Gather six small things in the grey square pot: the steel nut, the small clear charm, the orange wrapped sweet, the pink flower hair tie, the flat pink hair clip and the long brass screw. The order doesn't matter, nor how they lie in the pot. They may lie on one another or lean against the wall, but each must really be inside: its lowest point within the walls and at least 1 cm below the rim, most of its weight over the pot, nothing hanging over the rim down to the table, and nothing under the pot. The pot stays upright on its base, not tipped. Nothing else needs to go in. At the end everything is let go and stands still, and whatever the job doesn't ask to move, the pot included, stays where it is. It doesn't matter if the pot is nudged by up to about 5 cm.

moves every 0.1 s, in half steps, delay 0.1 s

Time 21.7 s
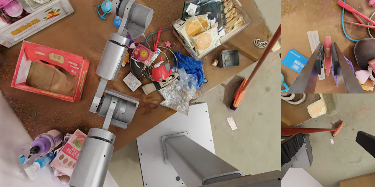C585 R699723302500600497598500518096e716705252 L519726331528595514539502408013e481675244

L547464524510492502490e513484506
L556456528514490500490e515484507
L568450528516490499490e517480509
L581444526516490499490e520472512
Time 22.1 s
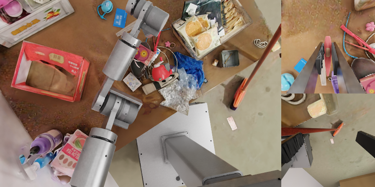C585 R699723302500600497598500518096e716705252 L531717337526593526546511412013e484671246

L591440523516490499490e524468512
L601438517517490495490e527466511
L610436508517490493490e527466509
L617438501517492493490e529464509
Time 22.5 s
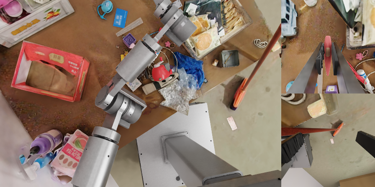C585 R699723302500600497598500518096e716705252 L554703341527588540555520419013e490664248

L623442492518492491490e531464507
L627448479516492489490e532464505
L627458467514494486490e534464504
L626466460513496486490e534464502
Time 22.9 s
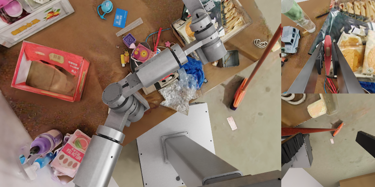C585 R699723302500600497598500518096e716705252 L582691336533579552562524425013e497655249

L624478450510498488490e538460500
L617490443506498487490e537462498
L608504439504498487490e535464496
L596516437502500486490e533468495
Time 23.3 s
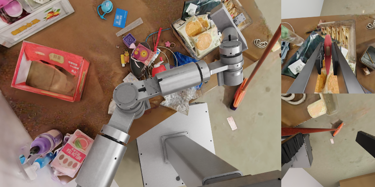C585 R699723302500600497598500518096e716705252 L609689324540572557566520428013e505647249

L584526435500500488490e532470493
L569536437497498491490e534468491
L559544441497498491490e534470490
L545548447495496493490e530476491
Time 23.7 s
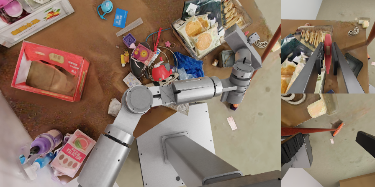C585 R699723302500600497598500518096e716705252 L625697310546569556569512429013e512641247

L532554455495496495490e530478489
L523554461495496495490e524478490
L512554467492494497490e522482491
L504550474494494497490e520484491
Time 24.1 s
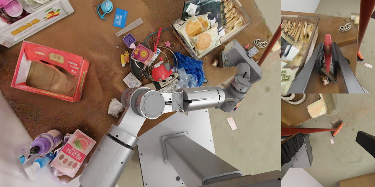C585 R699723302500600497598500518096e716705252 L631709301546570554572505431013e518636245

L499546482494496497490e515486492
L494542487494496499490e515488492
L491536492496494499490e513490492
L493526495498494500490e511494494
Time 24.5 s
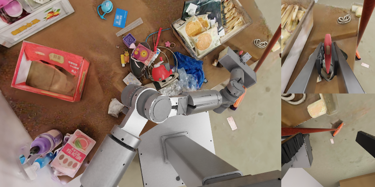C585 R699723302500600497598500518096e716705252 L630718298546571553575501434012e521633243

L492518497e507496495
L496510497e502496498
L500504500e502498500
hold
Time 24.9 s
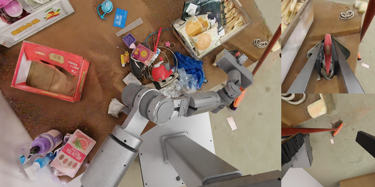C585 R699723302500600497598500518096e716705252 L629721297545572553576501435012e522633243

hold
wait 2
L500512500
L502524502
L502528502
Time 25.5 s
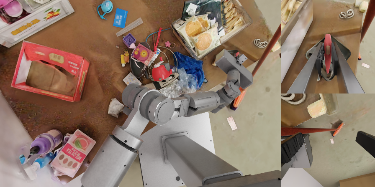C585 R699723302500600497598500518096e716705252 L629723297545572553576501435012e523635242

L502528500e497540491
L502528500e496544489
L502530500
L502528502
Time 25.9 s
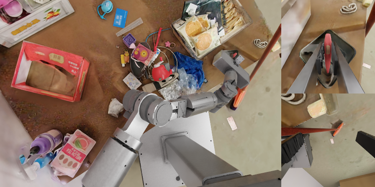C585 R699723302500600497598500518096e716705252 L630729298545572553576501435012e524642239

L502528500
L500516500
L500504500498500500514e494516497
L500500500498500500514e494512499
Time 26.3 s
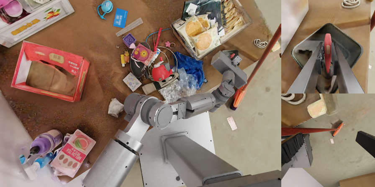C585 R699723302500600497598500518096e716705252 L630733298545572553576500435022e524645238

hold
hold
hold
hold
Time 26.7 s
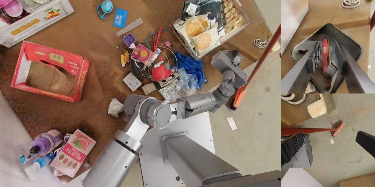C585 R699723302500600497598500518096e716705252 L630733298545572553576500435027e524646238

L498488498500500500493
L498476498500500500493
L498472498
L496472497
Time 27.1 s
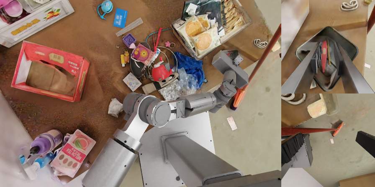C585 R699723302500600497598500518096e716705252 L630729297545572553576500435021e522644240

L496472497e484496513
L496472497e484500511
L497476495
L496474497
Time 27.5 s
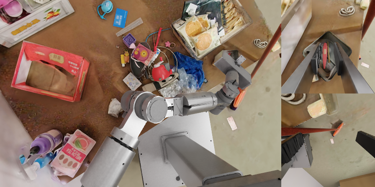C585 R699723302500600497598500518096e716705252 L629723296545572553576500435021e520642242

L498482498
L500494500
hold
hold
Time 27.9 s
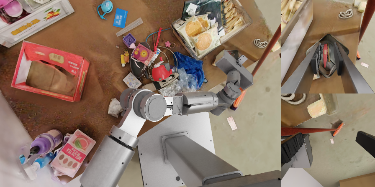C585 R699723302500600497598500518096e716705252 L629721296545572553576500435021e516638245

hold
L478490511498496502500e488490512
L424464530488486508500e453464539
L374428536481480515500e417434561
L358400523479484517500e398418564
L374394503480492513500e400420550
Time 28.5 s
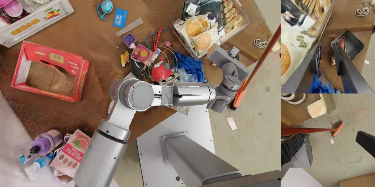C585 R699723302500600497598500518096e716705252 L605707301531583547583501445021e505629253

L419420497489496506500e430446531
L472466499e474480510
L496496499
hold
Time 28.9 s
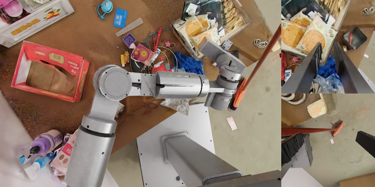C585 R699723302500600497598500518096e716705252 L594697300528586543584500446021e493621259

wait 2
L463510528492486501500e483508505
L359542592476446500500e437530516
L240582633458406499500e381556523
L161612613444384497500e347572515
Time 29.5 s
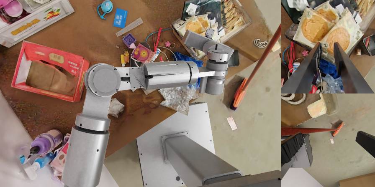C585 R699723302500600497598500518096e716705252 L563707318511593534599494484021e482627260

L299568549466432498500e408544505
L309566515468438499500e416540494
L241586495456414497500e383552486
L312562485468438499500e413538485
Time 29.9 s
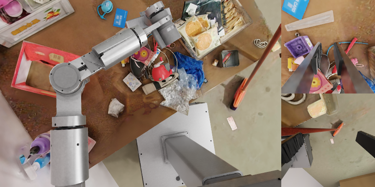C585 R699723302500600497598500518096e716705252 L508725324500600505588497548020e460637261

L430524492488478500500e471514493
L492504499
hold
hold
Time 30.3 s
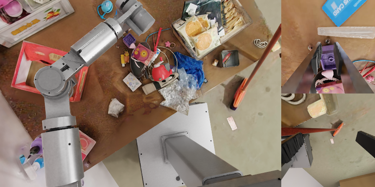C585 R699723302500600497598500518096e716705252 L500728322500600500583500556020e452641260

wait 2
L500512500500498500500
L500524498500496500500
L501526496500496500500
L500528498500496500500
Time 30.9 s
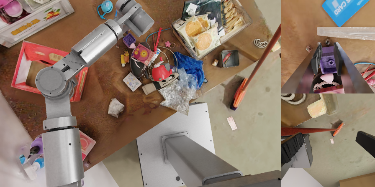C585 R699723302500600497598500518096e716705252 L500732322500600500581500558020e452643259

L500528498500496500500
L499528496500496500500
L498526498
L500520498
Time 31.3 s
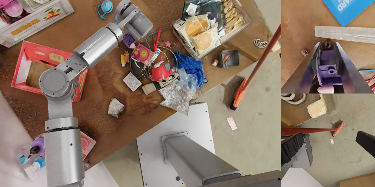C585 R699723302500600497598500518096e716705252 L500738322500600500579500561020e453645259

L500514498
L500510500
L500508500
L500504500500498500480
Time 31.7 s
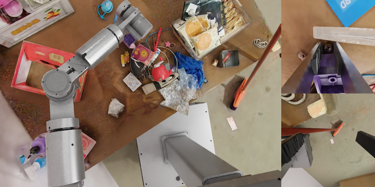C585 R699723302500600497598500518096e716705252 L500741322500600500580500561020e454647258

L500502500500498500480
L500500500500500500490
L500500500500502500490
L500500500500500500490
